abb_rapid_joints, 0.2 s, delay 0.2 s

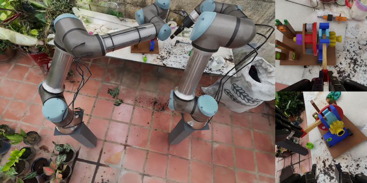R joints 71 -71 90 -81 -56 95, 558 -304 163, -19 65 -74, 79 -35 -51, 39. L joints 28 -54 61 -103 -78 121, 529 -174 184, 23 -1 -97, -2 -100 0, 11. Camera -341 3 944, 49 -4 -87, -4 -100 2
T_ROB_R: MoveAbsJ [71.1,-70.9,89.9,-81.1,-56.4,95.0], vmax, fine, tool0;
T_ROB_R: g_MoveTo 39.5;
T_ROB_L: MoveAbsJ [28.3,-54.3,61.0,-103.2,-78.2,120.5], vmax, fine, tool0;
T_ROB_L: g_MoveTo 11.3;

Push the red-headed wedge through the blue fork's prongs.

T_ROB_R: g_MoveTo 40.0;
T_ROB_L: MoveAbsJ [29.2,-52.9,58.9,-102.4,-78.3,121.4], vmax, fine, tool0;
T_ROB_L: g_MoveTo 0.0;
